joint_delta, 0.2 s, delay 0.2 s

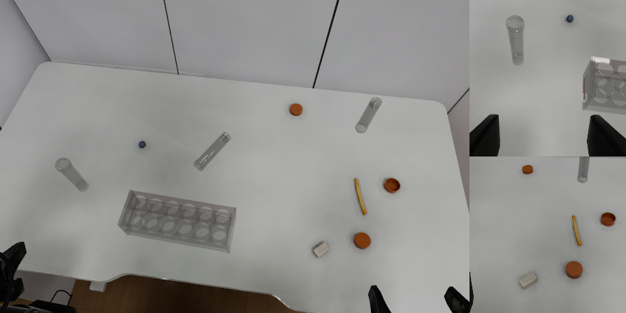R joints 0 -1 -28 6 63 -4, 110 -281 262, 86 12 -50, 12 -99 -4, 100. L joints 2 4 -32 1 72 -4, 97 308 256, 77 1 -64, 5 -100 5, 53. Camera 19 -49 749, 49 6 -87, 13 -99 0

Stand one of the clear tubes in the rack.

L517786464570360335493
